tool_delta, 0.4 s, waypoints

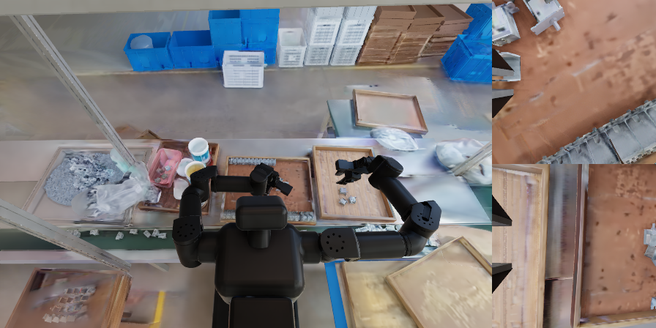R 461 1058 613, -34 93 18, 4 -17 98, 39. L 85 1143 575, 0 100 -1, -54 -1 -84, 14. Camera 1274, -2 83 56, 100 2 0

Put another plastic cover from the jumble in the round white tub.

R500500500500500500499 L499498520500499500497
